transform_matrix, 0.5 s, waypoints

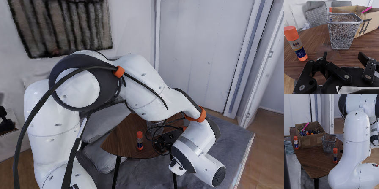R 445 -106 37, 49 80 -35, 85 -53 -1, 88. Camera -76 -338 581, 73 51 -45, 56 -83 -1
matrix: 0.188 0.851 0.491 0.445 0.295 -0.526 0.798 -0.106 0.937 -0.005 -0.350 0.037; gripper: 0.088

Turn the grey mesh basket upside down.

matrix: 0.168 0.851 0.497 0.497 0.274 -0.525 0.806 -0.030 0.947 0.000 -0.321 0.034
